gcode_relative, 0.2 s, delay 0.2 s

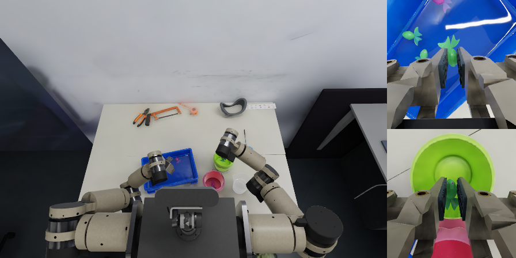R 421 -175 113, 10 -1 -100, -42 -90 -3, 12. L 339 128 119, 17 -7 -98, -53 -85 -3, 11. Camera -91 -26 1241, 52 2 -85, 1 -100 -2

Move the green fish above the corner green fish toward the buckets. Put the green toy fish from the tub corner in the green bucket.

T1 G91 G1 X0.9 Y0.4 Z-7.2 A0.0 B0.0 C0.0 S0.0
T2 G91 G1 X1.1 Y-10.5 Z-5.5 A-1.4 B1.0 C3.8 S4.4
